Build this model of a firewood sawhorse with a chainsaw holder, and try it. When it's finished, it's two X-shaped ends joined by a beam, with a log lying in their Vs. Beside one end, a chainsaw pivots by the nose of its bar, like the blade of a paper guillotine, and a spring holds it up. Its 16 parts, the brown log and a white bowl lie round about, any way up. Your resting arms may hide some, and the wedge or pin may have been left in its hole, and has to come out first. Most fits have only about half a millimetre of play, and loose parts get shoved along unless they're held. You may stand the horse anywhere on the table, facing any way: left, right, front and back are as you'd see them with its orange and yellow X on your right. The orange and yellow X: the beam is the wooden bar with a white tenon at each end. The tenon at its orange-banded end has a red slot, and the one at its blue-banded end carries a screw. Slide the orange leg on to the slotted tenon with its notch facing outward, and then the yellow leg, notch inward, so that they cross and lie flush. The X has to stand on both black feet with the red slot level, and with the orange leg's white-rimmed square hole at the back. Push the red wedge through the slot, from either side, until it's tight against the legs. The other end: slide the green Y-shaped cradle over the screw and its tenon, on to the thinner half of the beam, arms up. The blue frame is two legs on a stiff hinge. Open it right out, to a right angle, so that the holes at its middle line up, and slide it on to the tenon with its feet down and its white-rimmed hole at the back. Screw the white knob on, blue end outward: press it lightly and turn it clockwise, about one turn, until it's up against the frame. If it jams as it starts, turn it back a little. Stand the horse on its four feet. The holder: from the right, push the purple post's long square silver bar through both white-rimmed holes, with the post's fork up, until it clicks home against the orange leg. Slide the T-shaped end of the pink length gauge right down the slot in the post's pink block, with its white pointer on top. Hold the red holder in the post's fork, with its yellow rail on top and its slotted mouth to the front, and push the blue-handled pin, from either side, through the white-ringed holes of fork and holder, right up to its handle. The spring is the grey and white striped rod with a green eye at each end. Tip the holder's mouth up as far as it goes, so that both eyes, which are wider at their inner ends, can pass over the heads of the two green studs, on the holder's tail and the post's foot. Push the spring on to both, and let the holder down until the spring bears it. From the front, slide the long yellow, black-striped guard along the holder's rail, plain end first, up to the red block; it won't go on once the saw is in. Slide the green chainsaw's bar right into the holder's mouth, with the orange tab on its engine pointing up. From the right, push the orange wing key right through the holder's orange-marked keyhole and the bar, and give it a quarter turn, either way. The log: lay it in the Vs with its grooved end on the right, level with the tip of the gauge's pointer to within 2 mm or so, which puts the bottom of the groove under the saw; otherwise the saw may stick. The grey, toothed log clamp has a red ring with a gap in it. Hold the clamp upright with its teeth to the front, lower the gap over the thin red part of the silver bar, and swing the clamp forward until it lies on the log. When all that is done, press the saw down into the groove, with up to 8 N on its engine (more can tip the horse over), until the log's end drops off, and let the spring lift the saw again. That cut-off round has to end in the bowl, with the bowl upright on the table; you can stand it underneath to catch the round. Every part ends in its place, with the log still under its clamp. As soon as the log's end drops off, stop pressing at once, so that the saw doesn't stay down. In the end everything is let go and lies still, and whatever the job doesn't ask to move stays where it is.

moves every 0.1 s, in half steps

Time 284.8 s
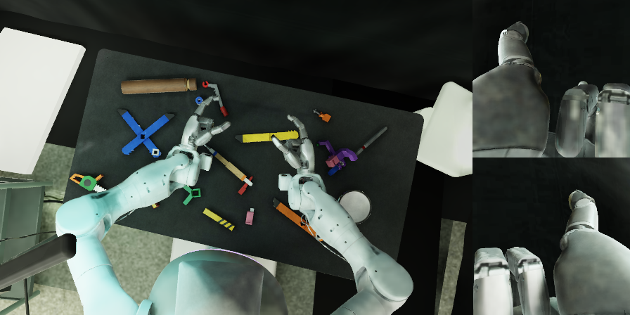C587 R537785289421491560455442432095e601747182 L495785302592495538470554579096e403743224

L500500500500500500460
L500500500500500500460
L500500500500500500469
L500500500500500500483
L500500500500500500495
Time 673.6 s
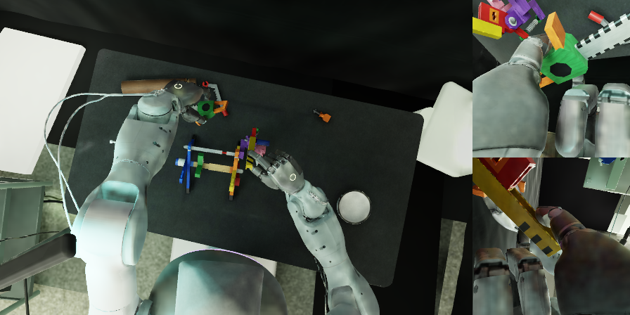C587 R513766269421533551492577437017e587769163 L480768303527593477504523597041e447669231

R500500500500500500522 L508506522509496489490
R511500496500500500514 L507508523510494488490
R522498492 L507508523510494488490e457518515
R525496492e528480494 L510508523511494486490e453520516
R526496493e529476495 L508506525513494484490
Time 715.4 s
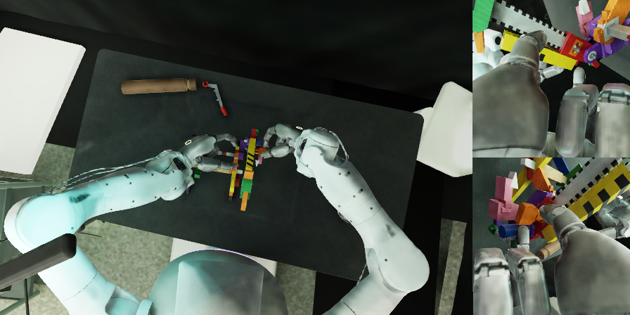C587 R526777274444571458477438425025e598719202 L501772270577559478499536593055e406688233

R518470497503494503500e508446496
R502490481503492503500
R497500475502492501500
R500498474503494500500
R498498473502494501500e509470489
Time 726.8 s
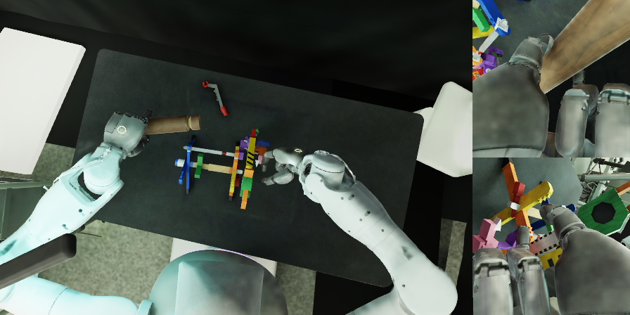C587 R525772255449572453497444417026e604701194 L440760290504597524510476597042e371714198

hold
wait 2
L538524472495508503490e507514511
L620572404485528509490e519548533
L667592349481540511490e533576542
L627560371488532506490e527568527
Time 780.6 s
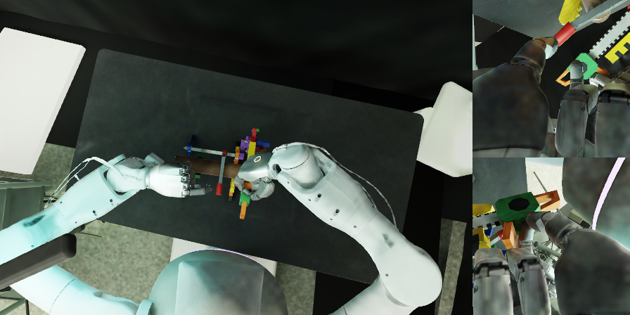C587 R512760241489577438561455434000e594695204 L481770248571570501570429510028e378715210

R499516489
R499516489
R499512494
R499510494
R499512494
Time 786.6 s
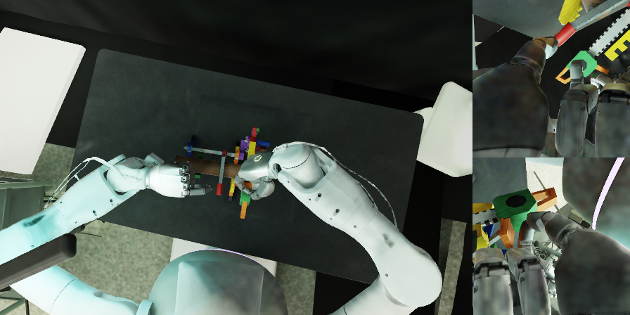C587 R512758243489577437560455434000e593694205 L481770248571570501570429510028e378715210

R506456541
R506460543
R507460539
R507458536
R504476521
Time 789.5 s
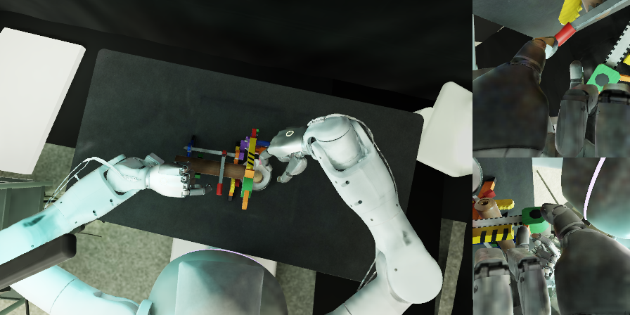C587 R530745256488578439559456432028e597704204 L481770248571570501570429510028e378715210

R500470500500500500471
R500440500500500500471
R498460499
R500492500
hold
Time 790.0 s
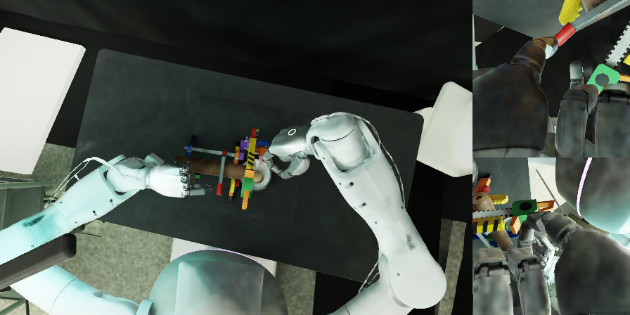C587 R530738256488578439558456432000e596700203 L481770248571570501570429510028e378715210

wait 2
R499504502500500503500e500502500
R494518508502502507500e503510500
R489536517506506512500e504520498
R486550524507510516500e507528498
R482558529509512520500e508534496
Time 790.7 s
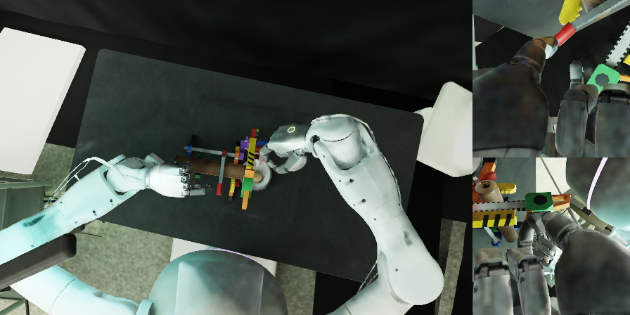C587 R527746261476579444559466427000e597705203 L481770248571570501570429510028e378715210

R478566534511518522500e509538495
R478570537511524524500e509540492
R483570537510528526500e510542490
R487570538507532523500e509542489
R494566536507534521500e507540488
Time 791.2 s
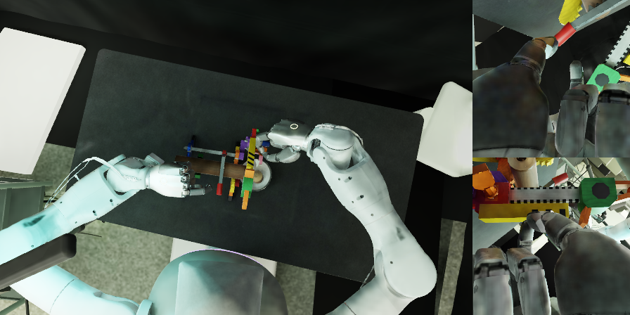C587 R521765272446575462543486411000e600716201 L481770248571570501570429510028e378715210

R499562533505534519500e508536486
R505556529503532515500e506532487
R507546523501528511500e504526488
R507534516501522508500e505520491
R508520509499512504500e502512494
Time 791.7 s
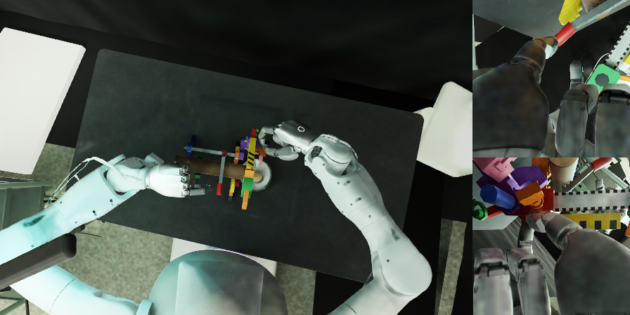C587 R522777278430568480521492402000e601723198 L481770248571570501570429510028e378715210

R503508503e501504498
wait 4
R502502501
R502506501
R500508500
R498508499
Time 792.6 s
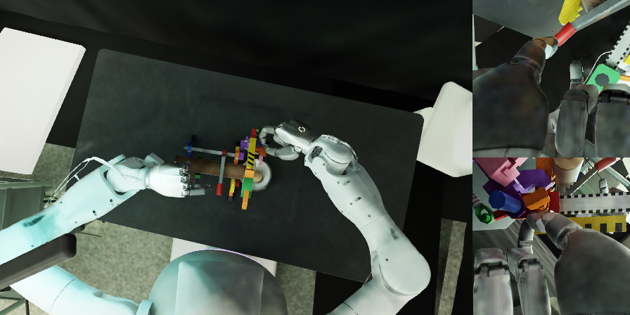C587 R523779279429568480519492402000e601724198 L481770248571570501570429510028e378715210

R501508498
R501508498
R500508500
R500506500
hold
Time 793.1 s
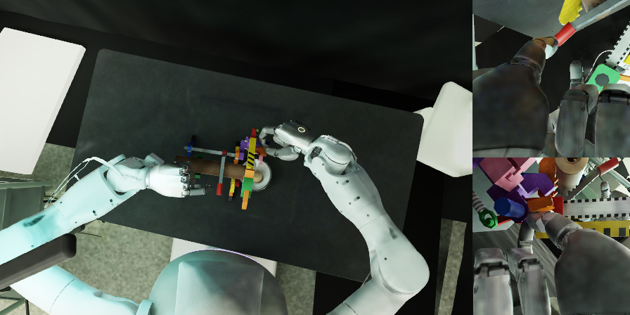C587 R523780279429568480519492402000e600724198 L481770248571570501570429510028e378715210

hold
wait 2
R501502498
R500504497
hold
hold
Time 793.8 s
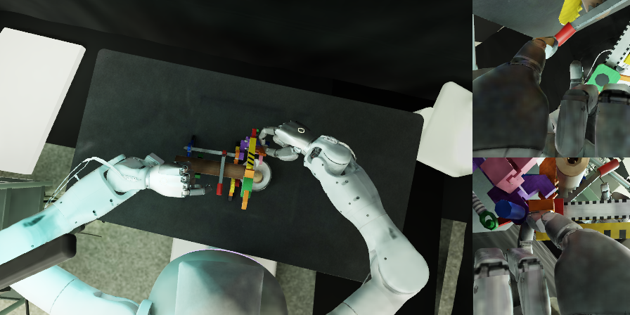C587 R523781278429568480520492402000e600724198 L481770248571570501570429510028e378715210

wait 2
R502490510
R503478518
R509478515500500500514
R515486507500500500509
R516490505
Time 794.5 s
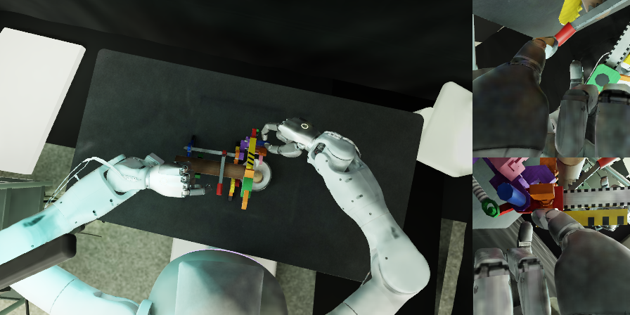C587 R525778281430568480520491402008e600723199 L481770248571570501570429510028e378715210

R516490505
R515490504
R513492506
R509494505
R507494503502500501522
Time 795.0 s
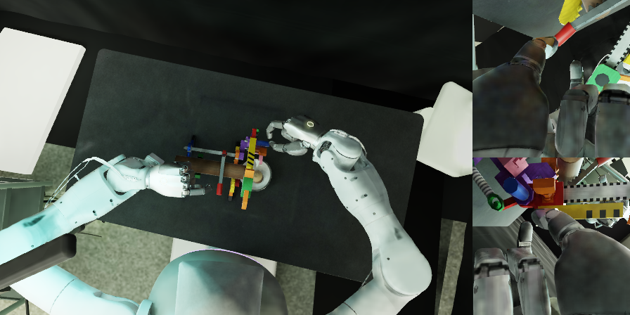C587 R528776282430568480520492402013e601722198 L481770248571570501570429510028e378715210

R510494503502500501522
R510494503500500500511
R507494503
R506494502
R506494502e502510494
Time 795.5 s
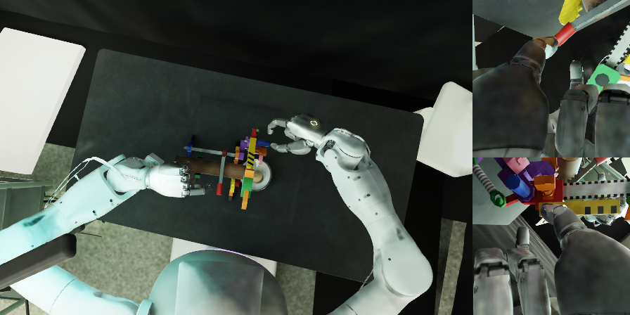C587 R531774283430568480520492402028e601722198 L481770248571570501570429510028e378715210

R507494503e501510496
R509498502
R507496501
R506494502
R507494503
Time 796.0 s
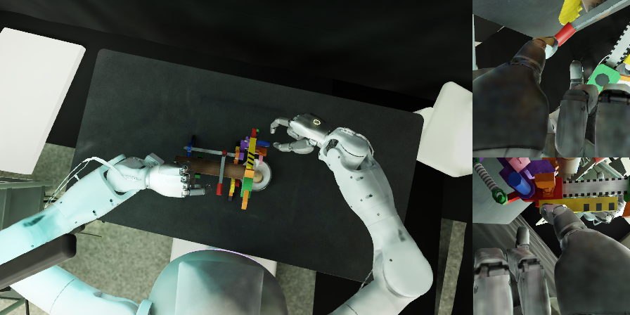C587 R532774283429568480520492402028e601723197 L481770248571570501570429510028e378715210

R507496503
R506496502
R506494502
R504496501
hold
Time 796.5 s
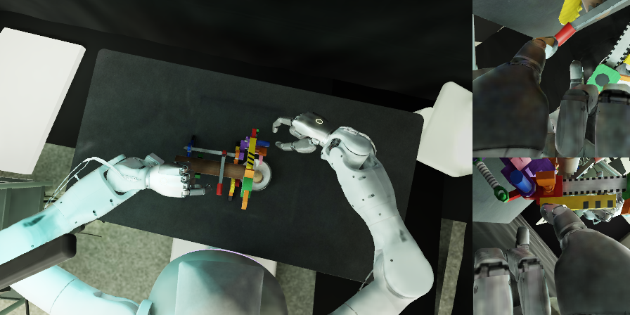C587 R534773283429568480520492402028e602722197 L481770248571570501570429510028e378715210

hold
hold
R500502490504500501500
R500504477507498501500
R501506473508498499500
R500506474510498500500
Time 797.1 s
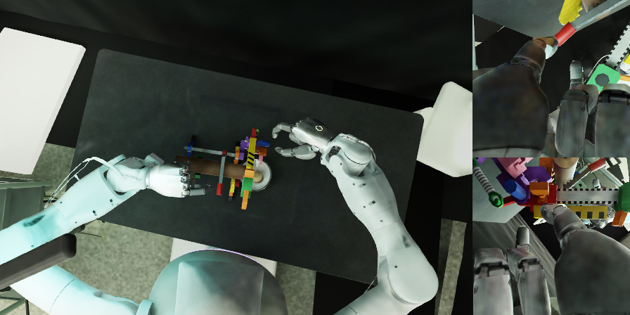C587 R534774279430569483521498402028e604723193 L481770248571570501570429510028e378715210

R502506476509498502500
R500506474507498501500
R500506474508498499500
R502506476510498500500
R503506474510498500500
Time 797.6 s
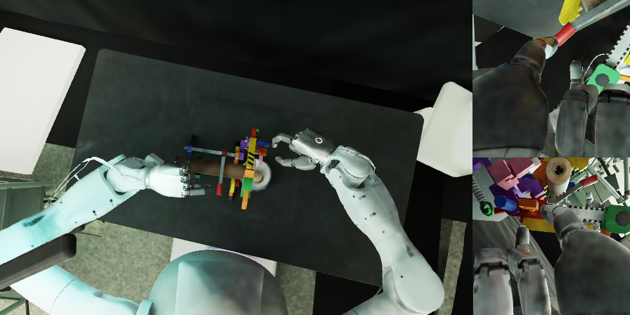C587 R534775272430570488523507403028e608723187 L481770248571570501570429510028e378715210

R501506473510498500500
R500506474509498502500
R500506474507498501500
R500506474508498499500
R500506474510498500500e508510473
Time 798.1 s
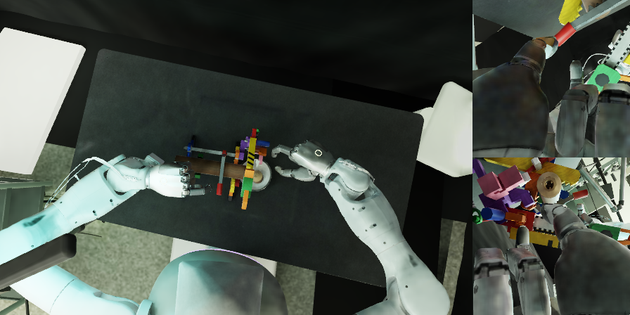C587 R534777265430571493525515404028e611723181 L481770248571570501570429510028e378715210

R501506473509498502500e508510473
R501506473507498501500
R500506474508498499500
R500506474510498500500
R500506474509498502500
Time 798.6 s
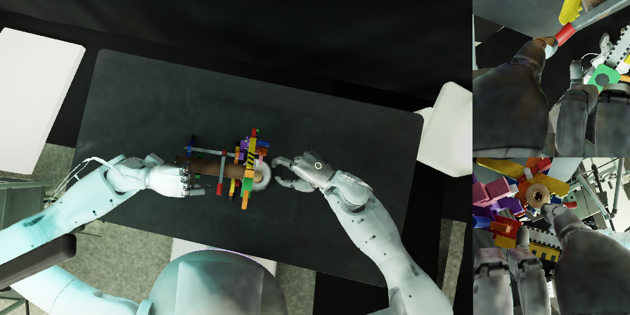C587 R533778258429571497527524407028e613724175 L481770248571570501570429510028e378715210

R500506474509498502500
R500506474508498499500
R501506473508498499500
R500506474510498500500
R498508473509498502500
